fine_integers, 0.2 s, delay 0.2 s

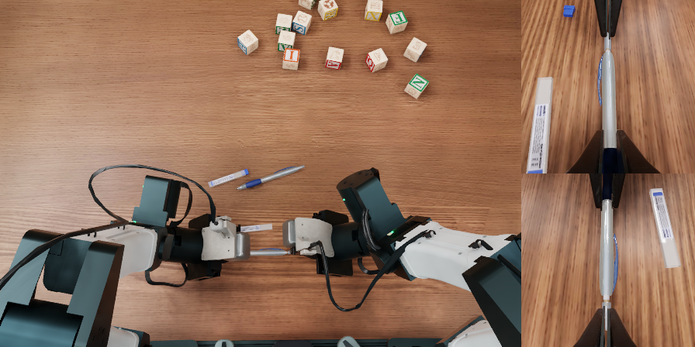R 181 -16 20, -2 71 -71, 100 1 -1, 4. L 179 81 16, -1 -80 -60, -100 -1 2, 11. Camera 30 54 898, 32 -1 -95, -1 -100 0
18082,-1638,2047,-17496,-17625,-7125,442,17944,8136,1638,16740,-16458,8139,1051

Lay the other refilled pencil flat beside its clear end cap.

18198,-1411,1919,-16666,-17114,-7815,118,17950,8148,1622,16750,-16466,8133,888
